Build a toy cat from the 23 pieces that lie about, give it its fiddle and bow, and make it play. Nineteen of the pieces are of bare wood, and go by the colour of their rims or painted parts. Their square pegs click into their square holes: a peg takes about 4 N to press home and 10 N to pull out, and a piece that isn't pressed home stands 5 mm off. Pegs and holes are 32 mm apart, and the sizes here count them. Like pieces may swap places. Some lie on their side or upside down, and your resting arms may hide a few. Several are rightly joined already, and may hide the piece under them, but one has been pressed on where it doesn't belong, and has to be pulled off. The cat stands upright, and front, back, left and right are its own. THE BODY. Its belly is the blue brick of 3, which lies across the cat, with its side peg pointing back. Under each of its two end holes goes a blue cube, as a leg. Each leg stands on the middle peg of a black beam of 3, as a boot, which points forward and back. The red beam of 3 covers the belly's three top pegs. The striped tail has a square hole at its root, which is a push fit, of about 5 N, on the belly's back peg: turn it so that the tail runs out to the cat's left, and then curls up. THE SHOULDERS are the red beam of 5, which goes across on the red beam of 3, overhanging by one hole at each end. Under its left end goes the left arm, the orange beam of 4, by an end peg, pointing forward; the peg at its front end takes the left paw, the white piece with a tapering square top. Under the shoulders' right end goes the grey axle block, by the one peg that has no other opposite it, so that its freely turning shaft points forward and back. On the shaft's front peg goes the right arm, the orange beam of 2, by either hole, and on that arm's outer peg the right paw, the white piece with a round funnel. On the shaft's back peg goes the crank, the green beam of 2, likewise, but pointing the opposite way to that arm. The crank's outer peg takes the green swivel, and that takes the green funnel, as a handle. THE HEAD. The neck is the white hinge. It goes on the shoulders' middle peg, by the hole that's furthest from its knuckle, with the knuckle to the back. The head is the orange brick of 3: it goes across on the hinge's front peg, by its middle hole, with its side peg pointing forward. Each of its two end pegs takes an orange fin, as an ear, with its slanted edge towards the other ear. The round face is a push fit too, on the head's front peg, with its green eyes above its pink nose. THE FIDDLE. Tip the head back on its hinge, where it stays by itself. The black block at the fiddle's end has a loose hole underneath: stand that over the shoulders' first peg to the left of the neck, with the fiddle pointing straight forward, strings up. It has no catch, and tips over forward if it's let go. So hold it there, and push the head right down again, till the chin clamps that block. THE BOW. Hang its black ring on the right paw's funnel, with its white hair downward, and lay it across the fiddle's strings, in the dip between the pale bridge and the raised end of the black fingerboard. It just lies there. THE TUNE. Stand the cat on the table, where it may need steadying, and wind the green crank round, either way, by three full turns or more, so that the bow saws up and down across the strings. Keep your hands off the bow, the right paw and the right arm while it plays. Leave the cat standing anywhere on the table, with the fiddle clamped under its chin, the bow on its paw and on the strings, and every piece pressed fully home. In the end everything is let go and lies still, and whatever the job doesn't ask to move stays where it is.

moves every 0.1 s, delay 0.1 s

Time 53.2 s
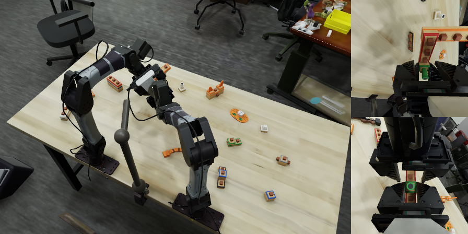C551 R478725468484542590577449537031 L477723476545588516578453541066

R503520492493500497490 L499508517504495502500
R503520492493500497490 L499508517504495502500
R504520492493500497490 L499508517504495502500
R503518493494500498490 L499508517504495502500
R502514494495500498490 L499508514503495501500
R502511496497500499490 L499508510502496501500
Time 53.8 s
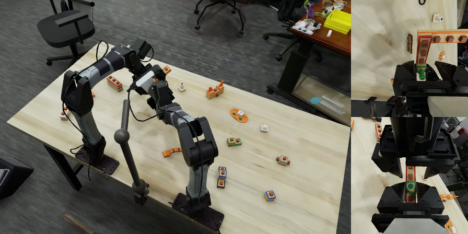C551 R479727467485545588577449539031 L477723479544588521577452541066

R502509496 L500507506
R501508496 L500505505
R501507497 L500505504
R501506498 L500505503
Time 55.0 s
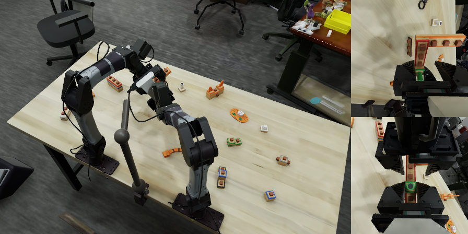C551 R479728466485546588576449540031 L477724480543588522577452542066

R501504498 L500502500
R501504498
R501504498 L500501500499500500460
R501504498 L500501500499500500460
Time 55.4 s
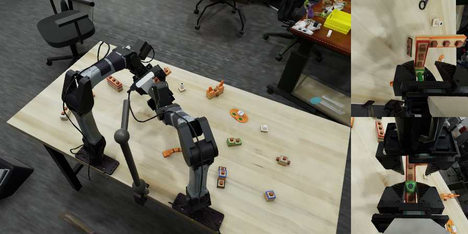C551 R479729466485546588576449540031 L477725480543588522577452543056

R500503499 L500501500499500500460
R498503498 L501498501500501499474
R496503497 L502497501501501499486
R497503497 L503496501501501498489
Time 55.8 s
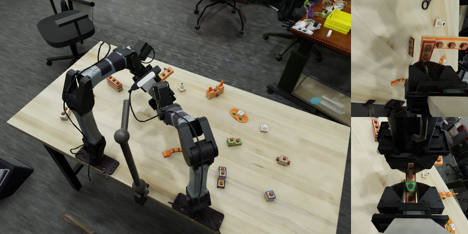C551 R481728467488546588577448537031 L476726480541589521577454544012

R496503497 L503496501501501498489
R496503497 L503496501501501498489
R496503497 L503496500
R496503497 L503496501
R496504497 L503496501
R497503497 L503496501
R497503497 L504496501
R497503497 L504496501
R497503497 L503496501
R497503498 L503496501
R497503498 L503496501
R497503498 L504496500
R497503498 L503496501
R497503498 L503496501
R497503498 L503496501
R498503498 L504496501
R498503498 L504496501
R498503498 L503496501
R498503498 L503496502
R498503498 L503496502
R498503498 L503496502
R498502498 L503496502
R498503498 L503496502
R499502498 L503496502
R499502498 L503496501
R499502498 L503496501
R499502498 L503496501
R499502498 L503496501502501499540
R498502498 L503496501502501499540
L502497501501501499533
R502493504503502499490 L498499498500501500506
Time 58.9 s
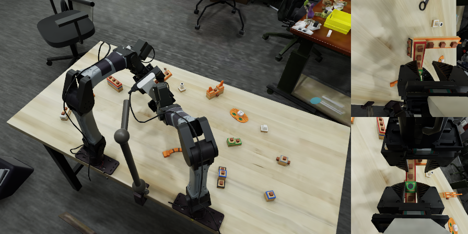C551 R480731465485549586576451542031 L477725481542588522577452543052

R503492505503502499490 L498499498
R503491506503503499490 L498500498
R503491505503503499490 L499500497
R503491505504503499490 L499500497
R503491506504503499490 L499500497
R503491506504503499490 L498500498
R503491506504503499490 L498500498
R503491505504503499490 L498500498
R503491506504503499490 L501505497498501500500
R503491505503502500490 L504509496497502500500
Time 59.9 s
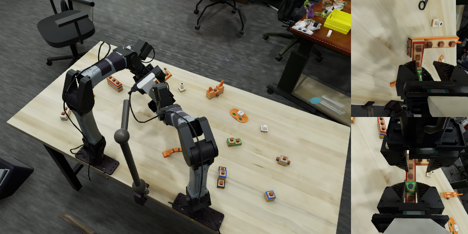C551 R479731465485550585576451542031 L477725481543588522577452542056

R503491505503502500490 L506513496496502499500
R502491506504502500490 L508517496495503499500
R502490506504502500490 L508518497495503499500
R501487507505502501490 L509517498495503499500
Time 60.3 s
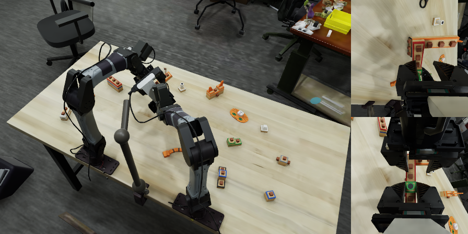C551 R480732464486551585576451543031 L478727480544588520577452542056

R501487507505502501490 L507515498495503499500
R501487507505502501490 L505513498496502500500
R500486508506501501490 L504511498497502500500
R499485509506501502490 L503509498
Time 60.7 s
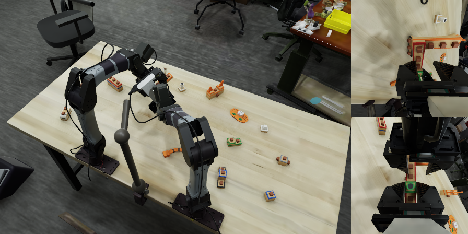C551 R481733464487552584576450543031 L480730480545588516577453542056

R498484509507501502490 L502508499
R498484509507501502490 L502508499
R498484509507501502490 L502508499
R498484509507501502490 L502508499
R498484509507501502490 L502508499
R498484509506501502490 L501507498
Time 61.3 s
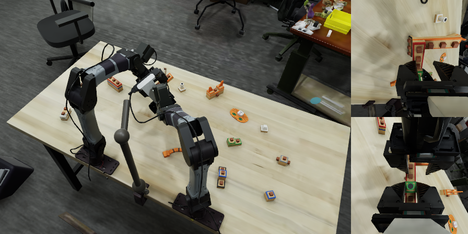C551 R481734464488553584576450542031 L480731480545588516578452542056

R497482508507500502490 L500505498
R496481508507500503490 L499504498
R496481508507500503490 L499503498
R496481508507500503490 L499503498
R496481508507500503490 L499503498
R496481508507500503490 L499504498
R496482507506499503490 L499504498
R496482507506499503490 L499504498
R496482507506499503490 L498504498
R496482507506499503490 L498504498
R496482507506499503490 L498504498
R496482507506499503490 L499504497
R496483507506499503490 L499504497
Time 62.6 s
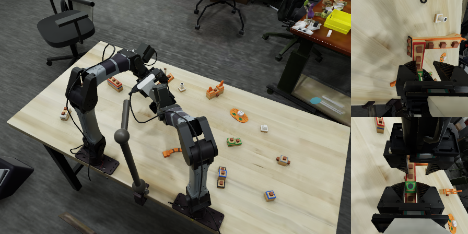C551 R482734464489552584575449542031 L481731481546587516577452541056

R495483506506499503490 L498504497
R495484506505499503490 L497504497
R495484506505499503490 L497505496
R495484506505499503490 L497504496
R495484506505499503490 L496500494
R495484506505499503490 L493495493
R495484505505499503490 L492490490
R495484505505500503490 L490485488
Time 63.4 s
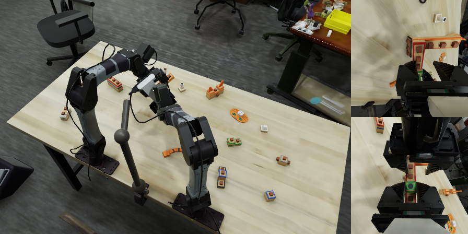C551 R482734464488552585575449542031 L481731481546587516577451541056

R496485505505500503490 L488482487498499502514
R497488504504500502490 L486481486497499502514
R499491502 L483483487497499502508
R502495501 L480485488497498502500
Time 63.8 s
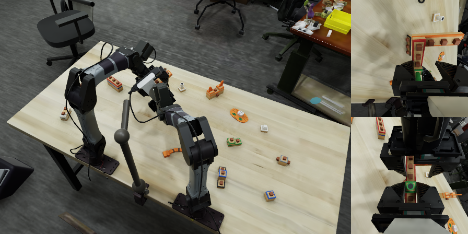C551 R480731466485548587576450541031 L480727480547587516577451541069

R504499499 L480486489497498502500
R507503497497503498490 L481485491498498502500
R512516492493504495490 L484482493
R514525489490505494490 L486479494
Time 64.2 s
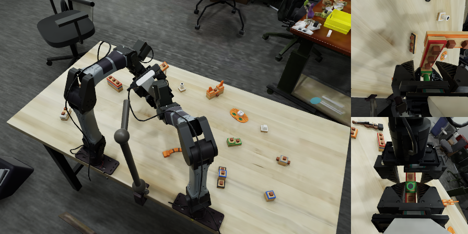C551 R476723469480538590578450538031 L476728478545589512578455544070

R515526489489505493490 L489479495
R516527489489505493490 L490479496
R516527489489505493490 L492481496
R516527488489505493490 L492481497
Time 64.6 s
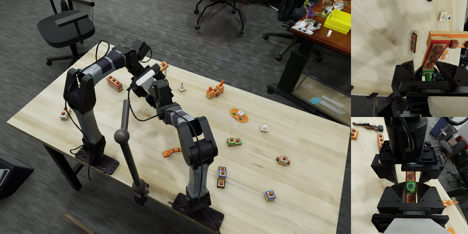C551 R476723469480538590578450538031 L475727478544589511578456544070

R516528488489505493490 L492481497
R516527488489505493490 L493481497
R516527488489505493490 L493481497502498500500
R516528488489505493490 L493482497503498500500
R516528488489505493490 L493482497502498500500
R516528488489505493490 L492483497
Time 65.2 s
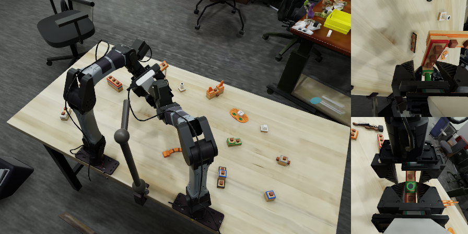C551 R476723469480538590578450538031 L475727478545589511578455544070

R516528488489505493490 L492483497
R516528488489505493490 L493483497503498500500
R515528488489505493490 L493484497503498500500
R514528488489504494490 L493484497503498500500
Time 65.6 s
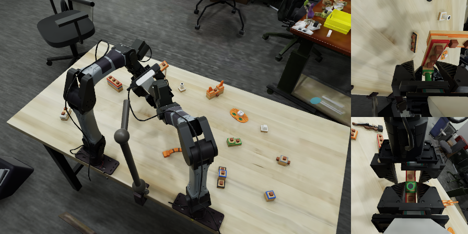C551 R477723469481538590578450537031 L475727478545589511578455544070

R512527489489504494490 L493484497503498500500
R510526489490503495490 L493484497503498500500
R510525489490503495490 L493484497502498500500
R508524489490502496490 L493486498
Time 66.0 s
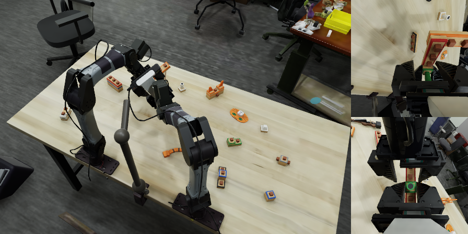C551 R478724469483540590578449537031 L475725477545588512578454544070

R508524489490502496490 L495491499
R508523490491502496490 L495496500
R508522490491502496490 L495497500
R508522490491502496490 L495497500
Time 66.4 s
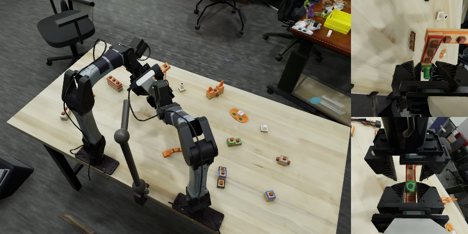C551 R478724469483540590578449537031 L474723477545588512577454544070

R508522490491502496490 L496497501
R508522490491502496490 L496497501
R508522490491502496490 L496496501
R507521491492502496490 L496496501
R506518492493501497490 L496496501
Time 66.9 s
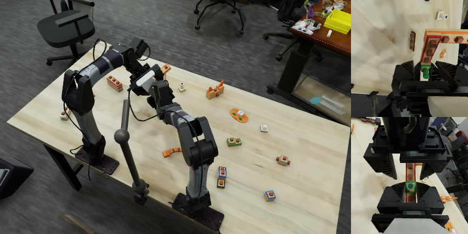C551 R479726468485543589577449538031 L474723477545588512577454544070

R504514494495501498490 L496496501
R503512494495500499490 L496496501
R503511495496500499490 L497497501
R502511495496500499490 L497497501
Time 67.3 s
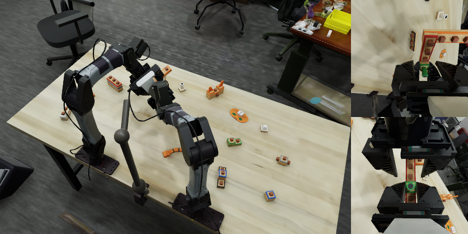C551 R479727467485545588577449538031 L474723477545588512577454544070

R502510495496500499490 L497497501
R502510495496500499490 L497497500
R502510496496500499490 L497498500
R502509496497500499490 L498498500
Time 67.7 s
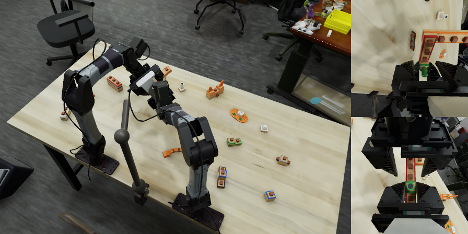C551 R479727467486545588577449539031 L474723477545588512577454544070

R502509496497500499490 L498498500
R502509496497500499490 L498498500
R502509496497500499490 L498497500
R502509496497500499490 L498497500
R502509496497500499490 L498498500
R502508496497500499490 L498497501
R502508497 L498497501
R501505498 L498497501
R501503499 L498498501
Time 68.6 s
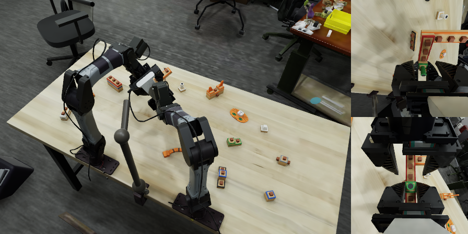C551 R480729466486547587576449540031 L474723477545588512577454544070

R501503499 L498498501
R501503499 L498498501
R501503499 L498498501
R501502499 L498498501
R501503499 L498498501
R500502499 L498498500
L498499500
L499499500
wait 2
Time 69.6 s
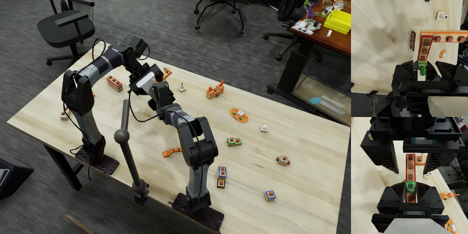C551 R480729466486547587576449540031 L474722477545588513577454545070

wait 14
L503506501
L507512502
L510518503
L511524504
L511525504499500500500
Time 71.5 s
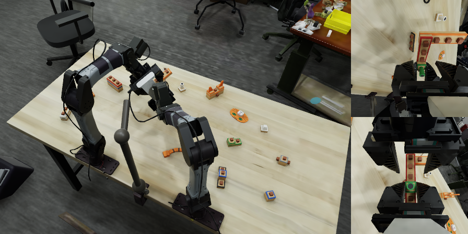C551 R480729466486548587576449540031 L475724477545588514576454545070

L511525505
L510525506
L510526505498499500500
L509525504
